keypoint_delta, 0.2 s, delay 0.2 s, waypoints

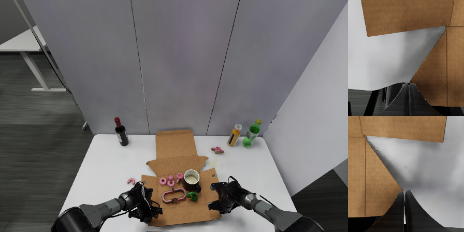R 233 881 244, 0 100 -5, 100 0 9, 0. L -115 883 206, 2 99 -16, 99 -1 10, 0. Camera 945, 1 71 71, 100 -1 0

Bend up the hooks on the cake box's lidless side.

R498498500499500502499500502 L501500501498500498498499498
